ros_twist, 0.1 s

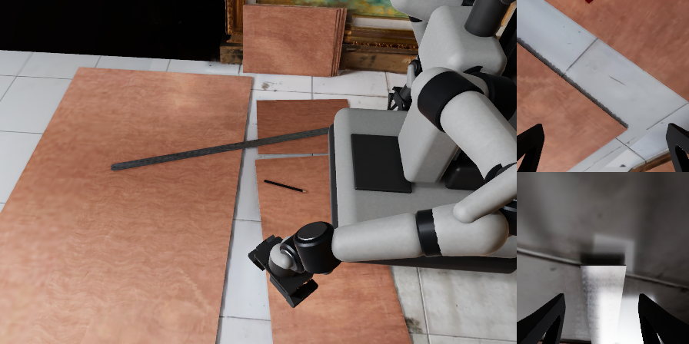R -43 -378 29, 29 9 -95, -31 95 -1, 53. L 344 412 294, 5 1 -100, -70 72 -3, 89. Camera 362 754 1110, 5 -61 -79, -100 -8 0

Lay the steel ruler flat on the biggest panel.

right_twist: {linear: {x: 0.017, y: 0.001, z: -0.029}, angular: {x: 0.00, y: 0.00, z: 0.00}}
right_gripper: {position: 0.054}
left_twist: {linear: {x: 0.000, y: 0.000, z: 0.000}, angular: {x: 0.00, y: 0.00, z: 0.00}}
left_gripper: {position: 0.089}
